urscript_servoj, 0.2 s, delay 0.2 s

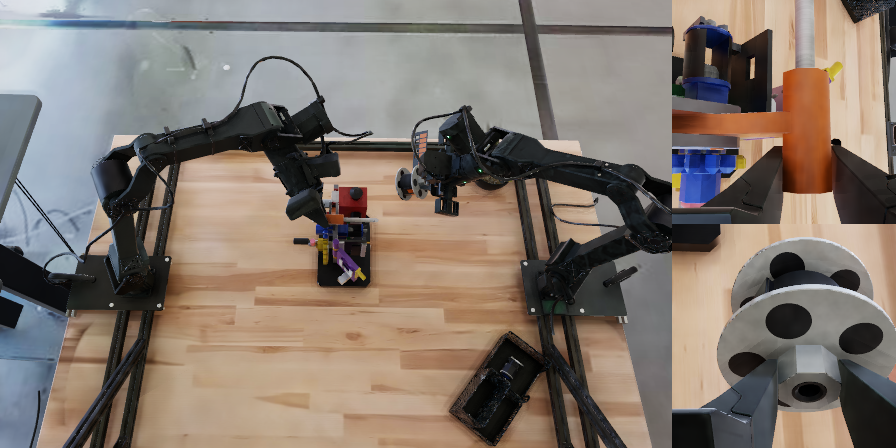R joints -40 81 53 -29 -7 -37, 208 -176 125, 23 48 -85, 97 -8 22, 24. L joints 28 108 94 -61 47 11, 79 43 198, -56 -49 -66, -77 1 64, 18. Camera -300 14 1030, 41 1 -91, 1 -100 0
servoj([-0.6928, 1.4194, 0.9218, -0.5132, -0.1301, -0.6374]) # right
rq_move(178) # right
servoj([0.4947, 1.8925, 1.6397, -1.0564, 0.8165, 0.1943]) # left
rq_move(199) # left

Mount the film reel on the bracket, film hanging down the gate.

servoj([-0.7216, 1.2813, 0.7570, -0.3534, -0.2726, -0.3688]) # right
rq_move(255) # right
rq_move(255) # left
